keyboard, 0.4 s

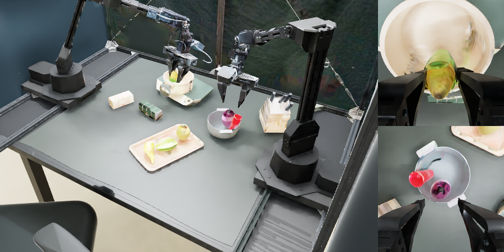R 149 699 1017, -14 97 -22, -87 -1 50, 54. L -55 710 1200, -19 96 -19, 71 0 -71, 32. Camera 803, 0 62 78, 100 0 0

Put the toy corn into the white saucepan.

L> d5 r6 l2 x32
